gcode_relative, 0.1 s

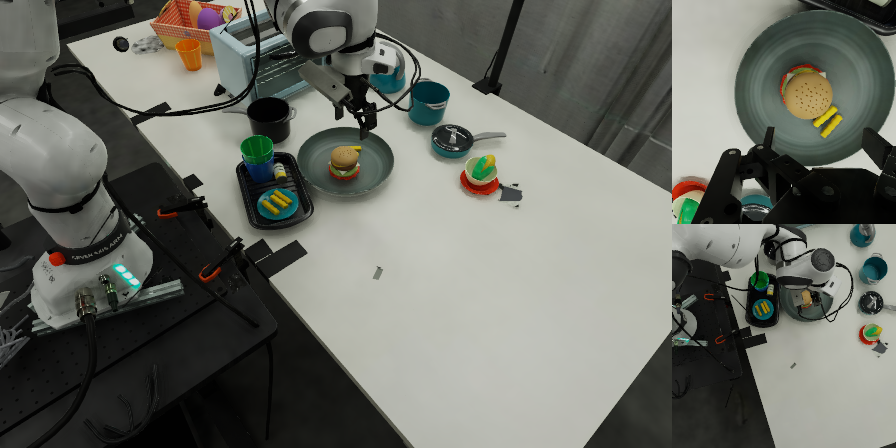R 583 -36 138, 3 1 -100, 2 100 1, 88. Camera 44 -638 791, 39 48 -78, 78 -63 0

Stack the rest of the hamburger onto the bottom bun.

G91 G1 X0.0 Y-0.1 Z-0.5
